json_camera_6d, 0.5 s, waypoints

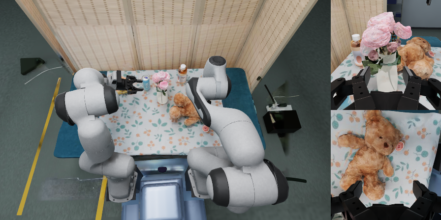R 215 -52 1040, 1 46 89, 6 89 -46, 85. L -161 -161 1199, 94 0 34, 16 87 -46, 55. Camera 1200, -1 -48 -88
{"right": {"position": [0.215, -0.052, 1.040], "rotation": [0.998, -0.054, 0.015, 0.055, 0.886, -0.460], "gripper": 0.085}, "left": {"position": [-0.161, -0.161, 1.199], "rotation": [0.295, -0.492, -0.819, 0.161, 0.871, -0.464], "gripper": 0.055}}

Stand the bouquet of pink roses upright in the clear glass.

{"right": {"position": [0.215, -0.051, 1.040], "rotation": [0.998, -0.054, 0.015, 0.055, 0.886, -0.460], "gripper": 0.085}, "left": {"position": [-0.168, -0.161, 1.193], "rotation": [0.271, -0.492, -0.827, 0.150, 0.871, -0.469], "gripper": 0.055}}
